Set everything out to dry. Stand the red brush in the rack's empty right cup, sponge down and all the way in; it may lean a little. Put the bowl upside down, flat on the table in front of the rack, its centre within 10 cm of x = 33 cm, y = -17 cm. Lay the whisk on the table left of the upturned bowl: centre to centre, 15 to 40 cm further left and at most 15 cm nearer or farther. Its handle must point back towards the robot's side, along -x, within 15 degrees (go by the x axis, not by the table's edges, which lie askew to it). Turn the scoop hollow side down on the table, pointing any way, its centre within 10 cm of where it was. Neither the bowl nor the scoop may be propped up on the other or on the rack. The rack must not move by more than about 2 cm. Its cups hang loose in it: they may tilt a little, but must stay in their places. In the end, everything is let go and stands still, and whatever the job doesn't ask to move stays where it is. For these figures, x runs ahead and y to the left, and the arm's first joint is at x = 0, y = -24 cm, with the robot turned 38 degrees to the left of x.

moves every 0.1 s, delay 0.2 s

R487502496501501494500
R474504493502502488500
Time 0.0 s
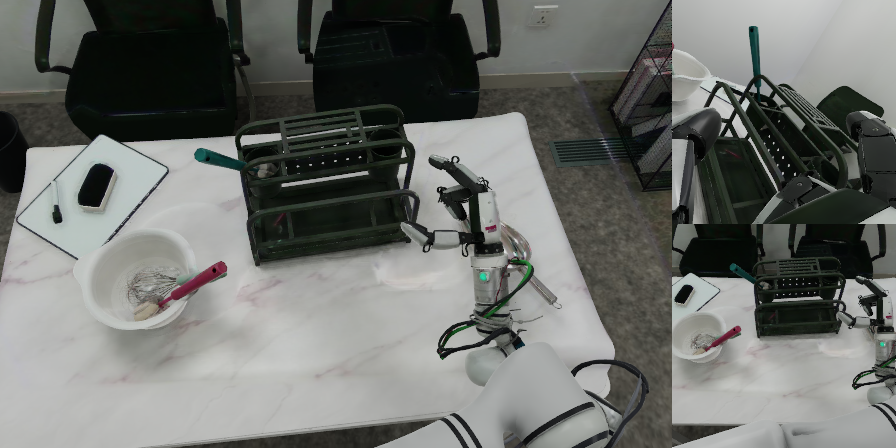C559 R539698381409497542537447576098e590702287

R457509488503503484500
R447515488503506481500
R441518487502506480494
R442517487502507480494
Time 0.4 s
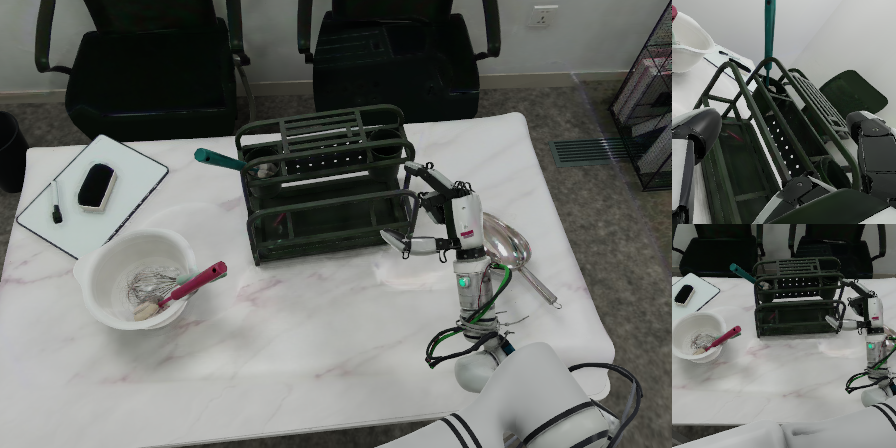C559 R523702378415518550528435570098e586704284

R442516486502507480487
R441515484502507480489
R441512481502506479484
R441510479502504478488
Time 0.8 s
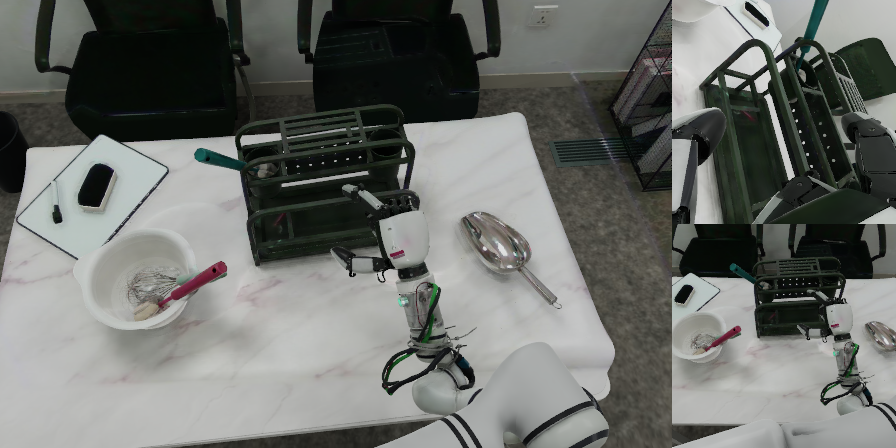C559 R501710372433542562511424564087e576708278

R442505476503502477484
R443503473502502476489
R445499470502500476485
R445497468501499476489
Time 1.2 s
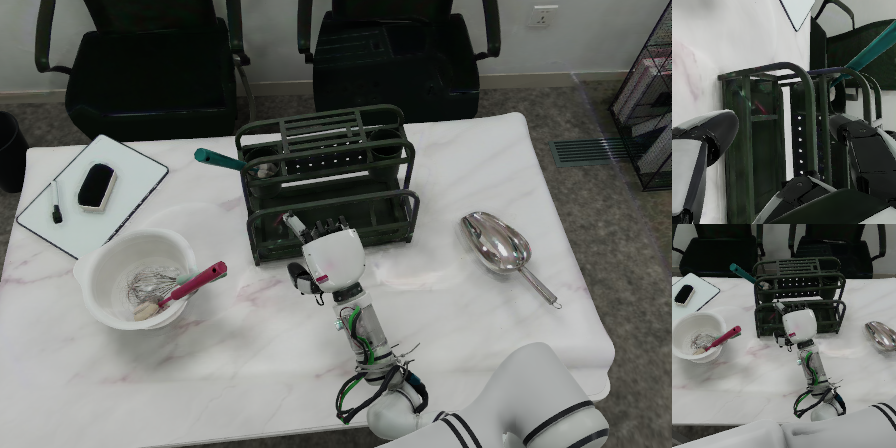C559 R478714363457558569485420558069e563710269

R447496469502499475486
R446496468501498475491
R452499473500498476494
R456502478499497478500
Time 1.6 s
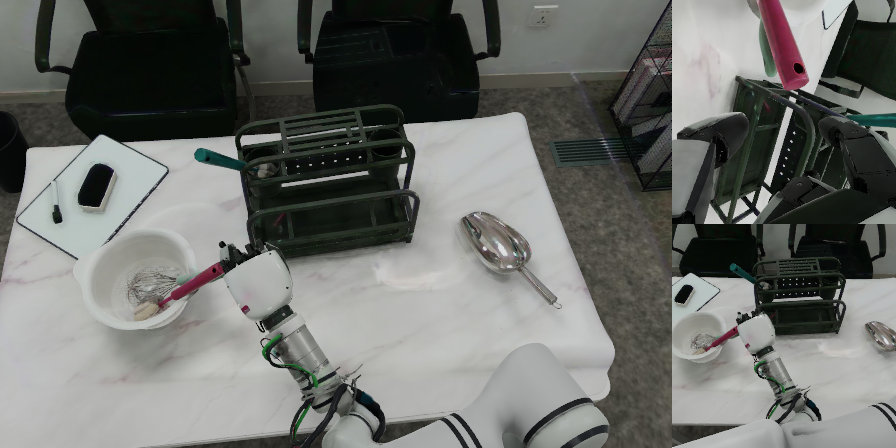C559 R460713352480565573458427553055e551708259

R471507491499498486500
R483513502498499493500
R494509505499500496500
R497501502
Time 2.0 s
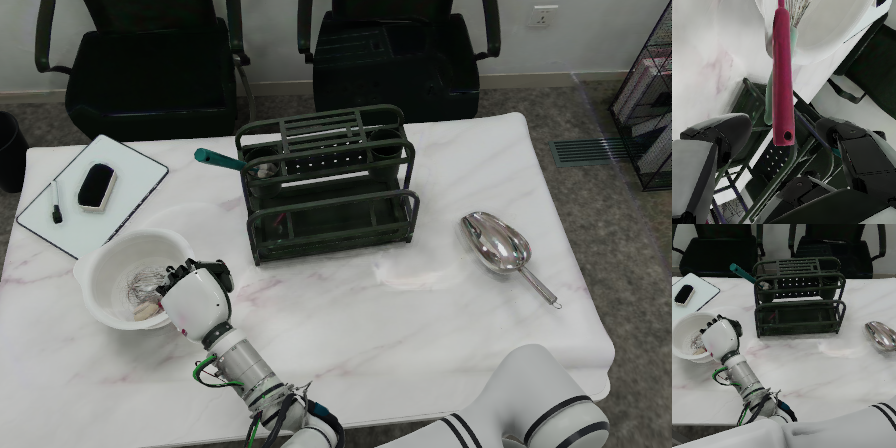C559 R445715345496568574437441551052e536701251

R499498501
R500498501
hold
hold
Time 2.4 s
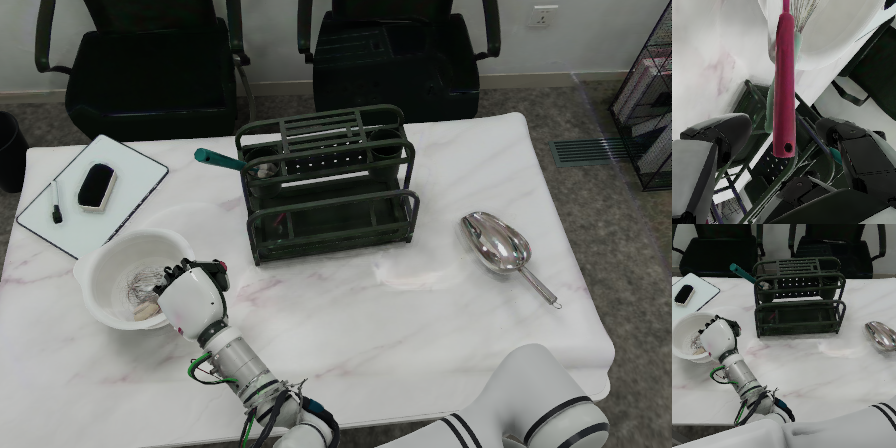C559 R444715346497568573437442551052e534701253

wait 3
R500507508
R500513515
R501518519
R500519520
R500516517
R500512514
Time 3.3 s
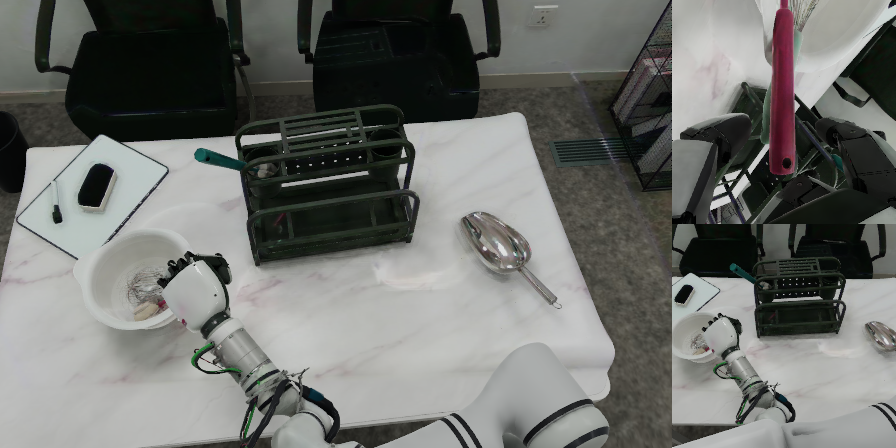C559 R444721352497568573437442551052e534704258

R500506508501500500460
R501503503501500500460
R500501500500500501464
R500501499500500501481
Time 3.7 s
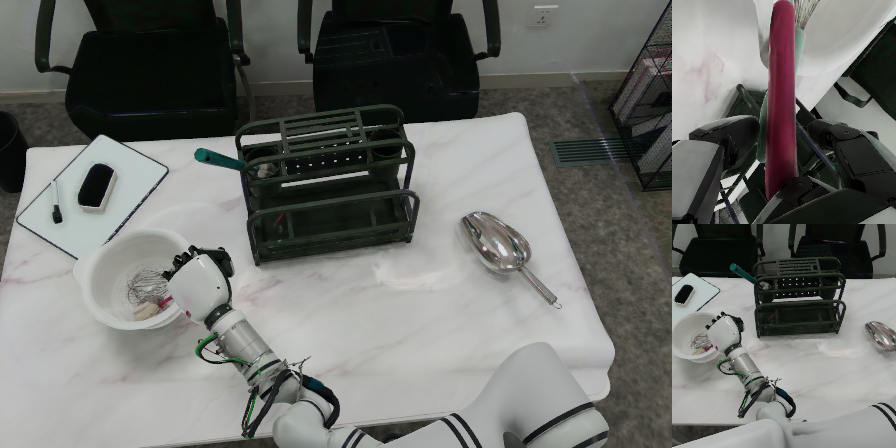C559 R444724356497567574437442551021e534705263

R500500499500500500483
R500501500499500500483
R500501500499500500483
hold
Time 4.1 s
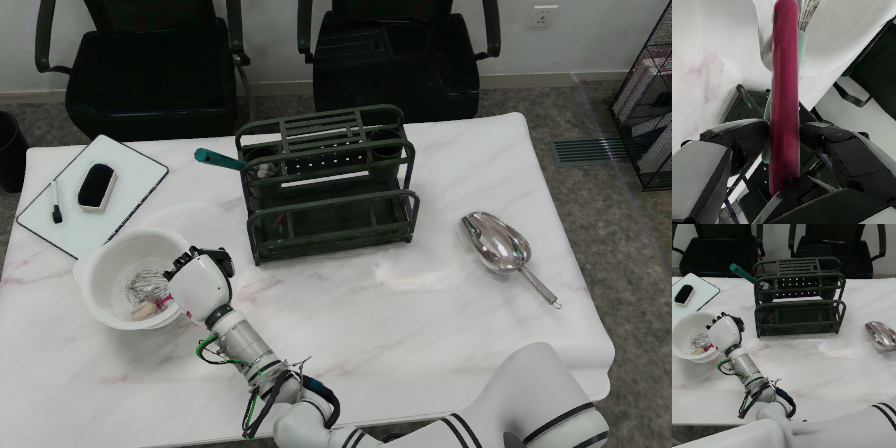C559 R444724356497567574437441551021e534705263

hold
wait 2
R503489499
R506477498
R512461501
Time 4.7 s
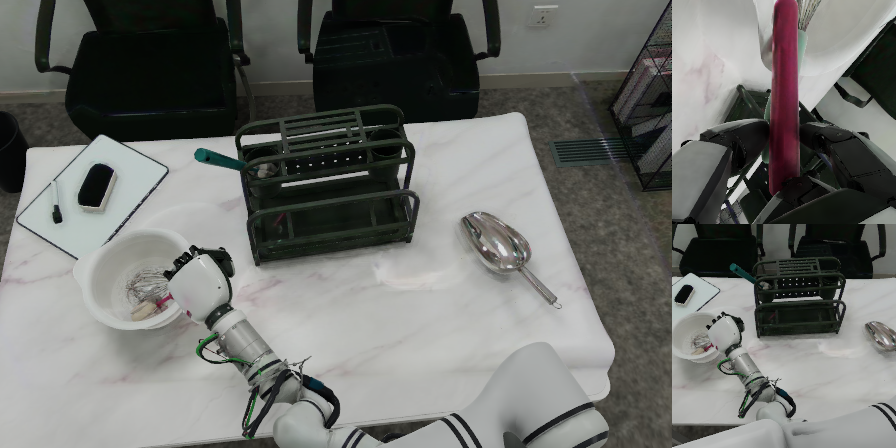C559 R444724356497568573436442551021e534705262

R515452503501499501490
R520447516501497501490
R523447528502495501490
R526448540504495500490
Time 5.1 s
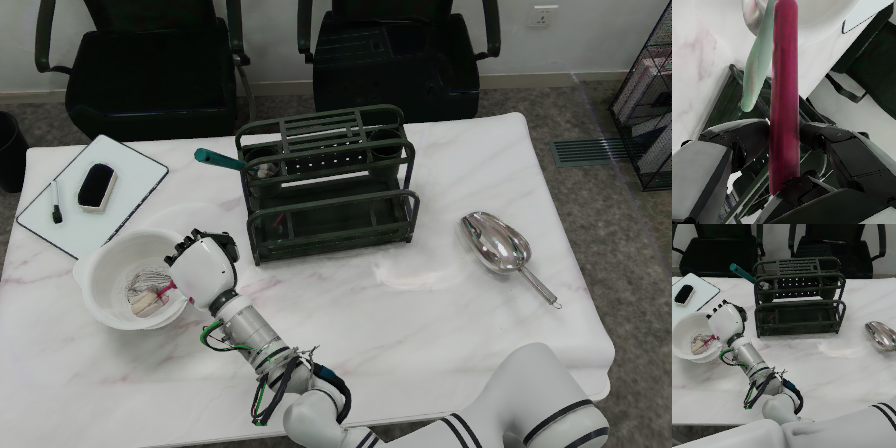C559 R449709357495568573436442550021e535704259

R526449545505495498490
R526446543506497496490
R526442539507499495490
R526440535506500495490
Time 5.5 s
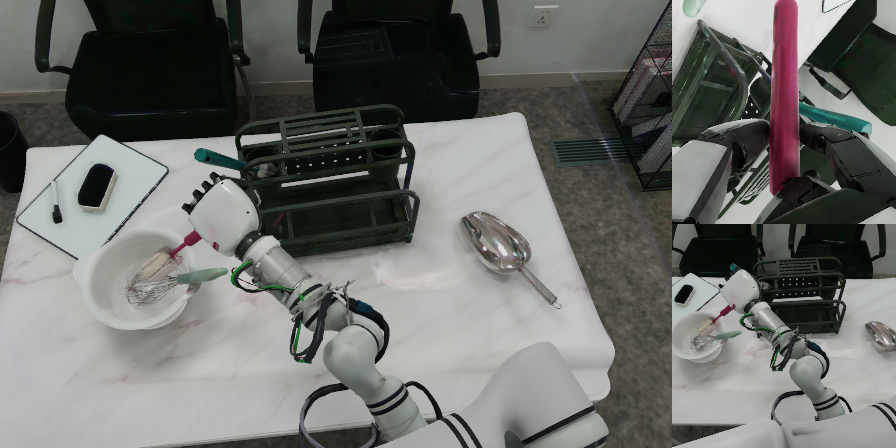C559 R459689374491566574431442543021e534706277

R529441533506501494490
R533441533506503493490
R535443532505504491490
R539446533505504489490
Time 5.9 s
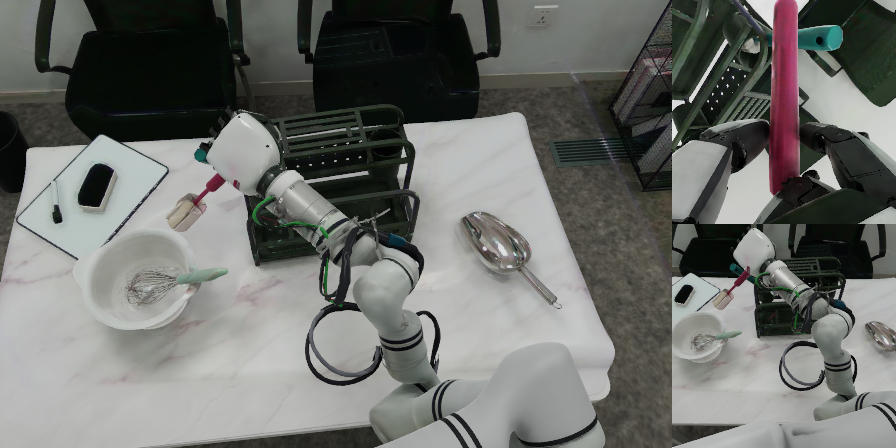C559 R470668387496563578427446541021e530700301

R543450533504505488490
R549457535503507486490
R551462535502507484490
R555470535501508482490
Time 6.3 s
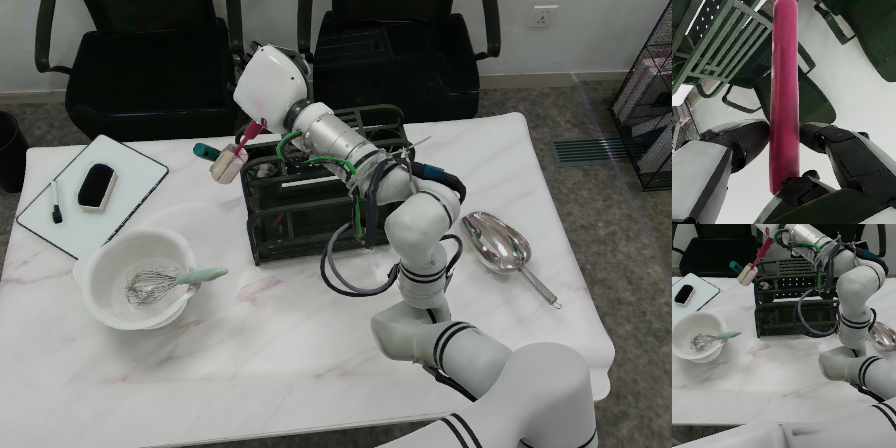C559 R485650400512559580421457543021e534684325

R558475534500509482490
R559482533499509481490
R559486533498509480490
R554494529498509482490
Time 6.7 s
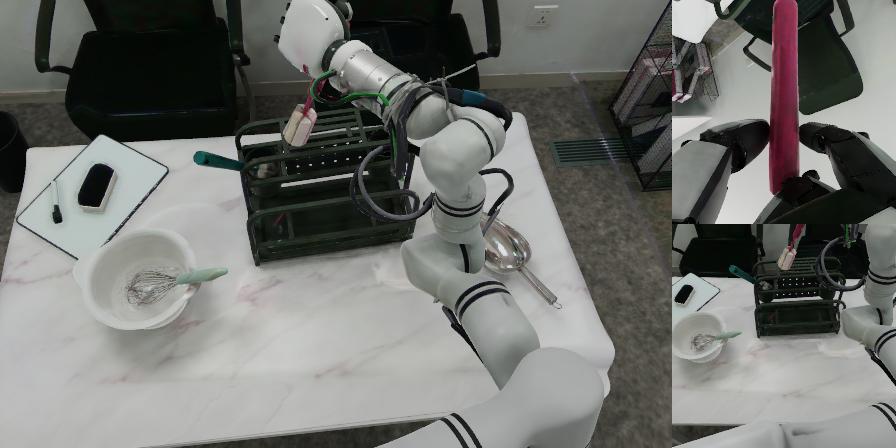C559 R506641414535552578417479551021e544666339

R548499525498508485490
R532506517498505490490
R521509511499503494490
R509505505500501497490
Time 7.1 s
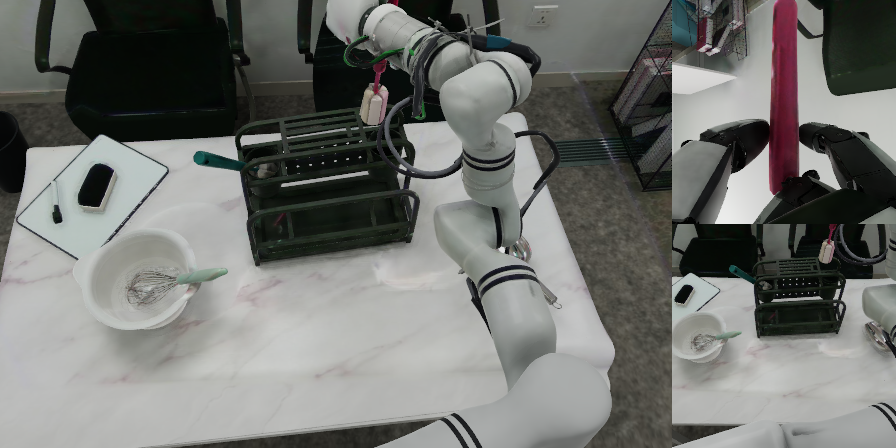C559 R525641425553544572420498560021e552657342

R504503502
hold
hold
R501498501
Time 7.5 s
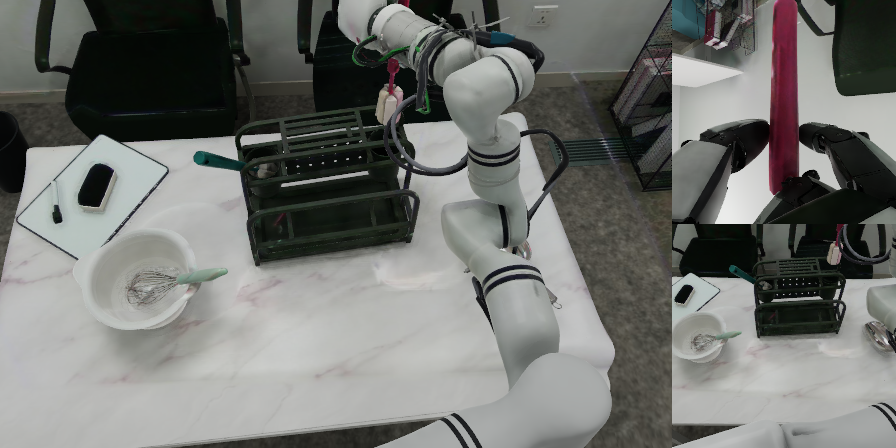C559 R527643426555543572420500560021e554657342

R501498501
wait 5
R500511500
R500522500
R500536499
R500542499
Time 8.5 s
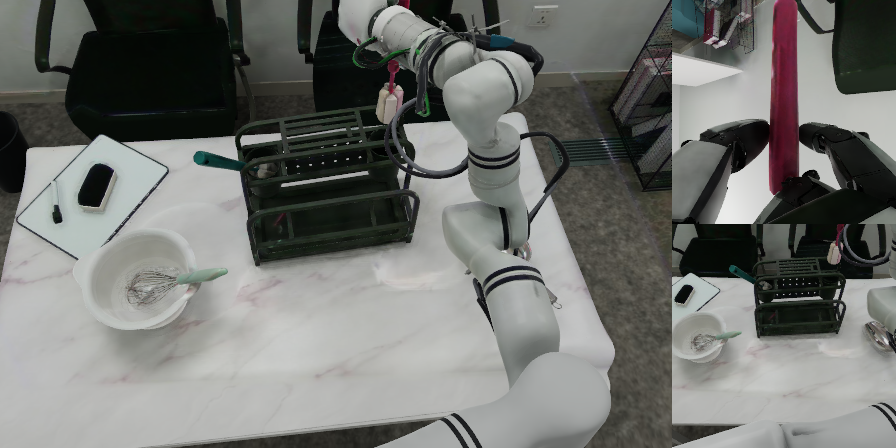C559 R527646426555542572420500560021e555661341

R500545499
R501546499
R501545499
R501545499
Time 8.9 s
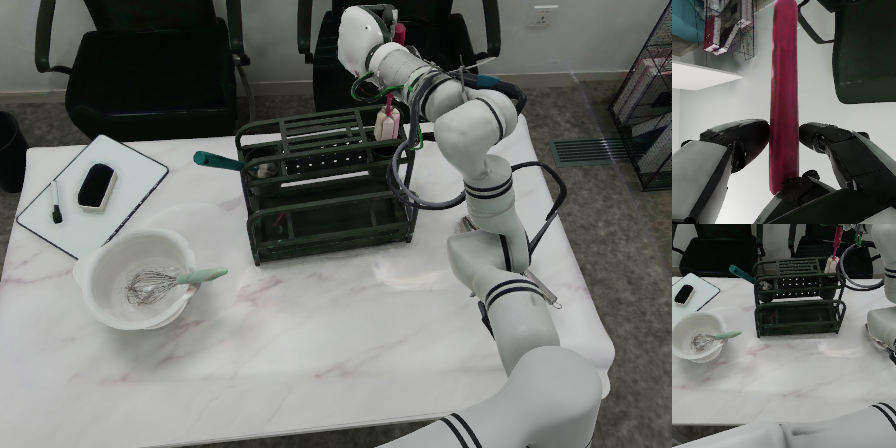C559 R527662426555542572420500560021e559674337

R501536499
R501529499
R501522500
R501521500
